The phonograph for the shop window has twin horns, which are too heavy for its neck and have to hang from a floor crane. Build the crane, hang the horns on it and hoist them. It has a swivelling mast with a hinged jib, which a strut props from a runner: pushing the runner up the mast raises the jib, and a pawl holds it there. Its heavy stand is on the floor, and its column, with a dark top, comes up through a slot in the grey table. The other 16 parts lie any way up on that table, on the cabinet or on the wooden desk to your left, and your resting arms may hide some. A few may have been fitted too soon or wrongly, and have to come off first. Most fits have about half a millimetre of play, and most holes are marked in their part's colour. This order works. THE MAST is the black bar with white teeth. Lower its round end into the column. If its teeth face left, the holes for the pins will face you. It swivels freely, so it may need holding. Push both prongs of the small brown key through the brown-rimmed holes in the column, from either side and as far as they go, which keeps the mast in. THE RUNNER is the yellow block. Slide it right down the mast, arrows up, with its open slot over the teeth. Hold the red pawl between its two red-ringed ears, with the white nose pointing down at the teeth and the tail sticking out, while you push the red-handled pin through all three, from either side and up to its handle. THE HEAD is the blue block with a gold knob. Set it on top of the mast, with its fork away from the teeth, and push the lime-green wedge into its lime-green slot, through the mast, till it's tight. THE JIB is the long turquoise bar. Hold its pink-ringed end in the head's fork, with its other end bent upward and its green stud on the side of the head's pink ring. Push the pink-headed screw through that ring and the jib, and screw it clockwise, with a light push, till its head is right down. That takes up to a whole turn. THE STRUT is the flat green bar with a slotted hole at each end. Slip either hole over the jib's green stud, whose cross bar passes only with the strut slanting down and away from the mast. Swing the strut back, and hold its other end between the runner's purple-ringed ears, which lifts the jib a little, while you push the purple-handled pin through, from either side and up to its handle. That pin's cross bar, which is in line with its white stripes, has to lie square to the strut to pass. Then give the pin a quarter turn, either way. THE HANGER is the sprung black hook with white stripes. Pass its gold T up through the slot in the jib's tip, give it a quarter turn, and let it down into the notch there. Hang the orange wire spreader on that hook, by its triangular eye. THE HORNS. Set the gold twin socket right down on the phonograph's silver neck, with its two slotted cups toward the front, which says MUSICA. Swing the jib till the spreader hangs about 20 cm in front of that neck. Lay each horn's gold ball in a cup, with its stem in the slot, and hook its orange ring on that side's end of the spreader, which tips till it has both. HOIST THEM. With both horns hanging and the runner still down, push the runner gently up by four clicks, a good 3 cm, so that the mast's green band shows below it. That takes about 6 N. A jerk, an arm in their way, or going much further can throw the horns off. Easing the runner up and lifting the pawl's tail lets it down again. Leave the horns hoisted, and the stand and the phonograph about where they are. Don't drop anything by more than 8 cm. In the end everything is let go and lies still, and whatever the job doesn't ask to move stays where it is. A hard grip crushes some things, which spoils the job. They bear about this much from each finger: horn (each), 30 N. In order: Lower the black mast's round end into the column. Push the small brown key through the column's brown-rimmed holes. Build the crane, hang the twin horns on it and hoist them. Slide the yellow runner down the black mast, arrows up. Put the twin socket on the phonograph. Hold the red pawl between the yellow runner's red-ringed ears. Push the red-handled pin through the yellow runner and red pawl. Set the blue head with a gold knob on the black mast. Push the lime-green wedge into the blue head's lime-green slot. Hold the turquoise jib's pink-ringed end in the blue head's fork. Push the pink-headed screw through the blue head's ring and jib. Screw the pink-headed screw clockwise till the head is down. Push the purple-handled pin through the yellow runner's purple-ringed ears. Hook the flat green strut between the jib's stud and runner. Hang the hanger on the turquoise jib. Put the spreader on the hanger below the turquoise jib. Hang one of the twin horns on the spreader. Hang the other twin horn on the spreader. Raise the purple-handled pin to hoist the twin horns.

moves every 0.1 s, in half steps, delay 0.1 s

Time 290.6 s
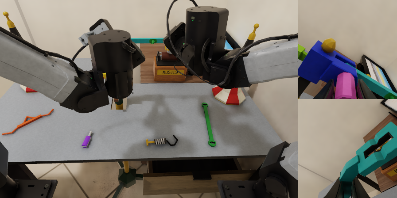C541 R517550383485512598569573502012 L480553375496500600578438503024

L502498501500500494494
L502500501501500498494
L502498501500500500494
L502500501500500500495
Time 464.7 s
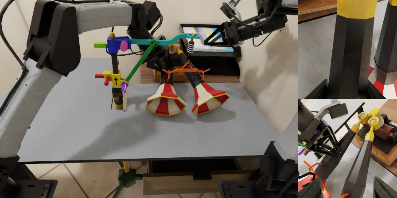C541 R548561397422553534558539571056 L518589399562578502577439481039

L502502494
L502500494
L501500496
L501498496
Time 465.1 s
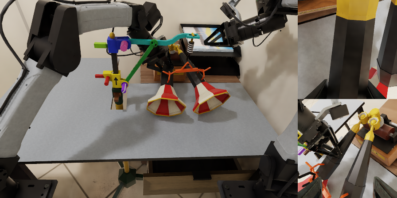C541 R548561397422553534558539571056 L518589399562578502577439480039

L501498496
L501498496
L501498496
hold
hold
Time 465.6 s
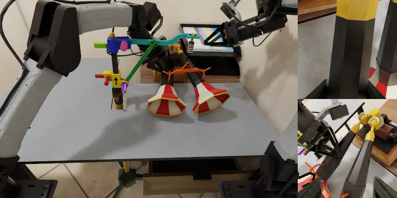C541 R548561397422553534558539571056 L518589399563578502576439480039

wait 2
L498500499500500500514
L500500500500500500514
L498500499500500500508
L497498503
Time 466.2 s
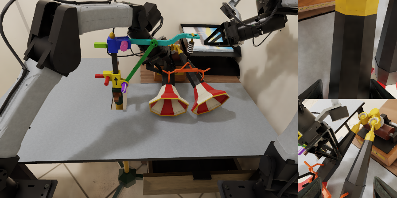C541 R548561397422553534558539571056 L519589398563578501576439480052

L497498503
L499496504
L492486506
L485476508504498499500
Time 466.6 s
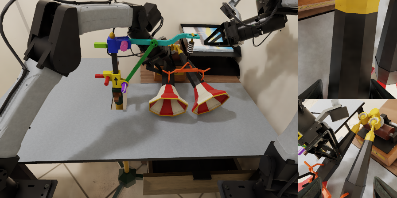C541 R548561397422553534558539571056 L518590398562578500577439481052

L480464513506498495500
L475452513506498493500
R497482512 L462430516508500494500
R493464523 L446408521510498495500
